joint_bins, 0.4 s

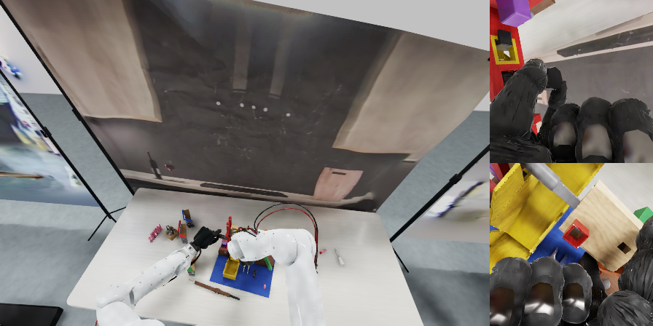R joints 23 -97 -58 -90 -117 -32 -35, 475 -54 141, 87 -27 -42, 41 -8 91, 59, tips -21 -105 188, -20 -180 188, -4 -125 121, 9 -127 110, 20 -126 101. L joints 51 -43 -13 -76 41 0 44, 525 116 136, 24 -77 -59, 82 -17 55, 17, tips 6 125 183, 0 162 182, 1 125 124, 13 124 111, 23 124 101. Camera -57 -39 1274, 71 3 -71, 5 -100 1

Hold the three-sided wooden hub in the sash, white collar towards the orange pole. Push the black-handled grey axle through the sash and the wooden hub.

132 129 132 120 131 123 131 168 128 128 128 128 128 128 128 128 128 128 128 128 128 128 128 128 126 128 126 128 132 126 0 128 128 128 128 128 128 128 128 128 128 128 128 128 128 128
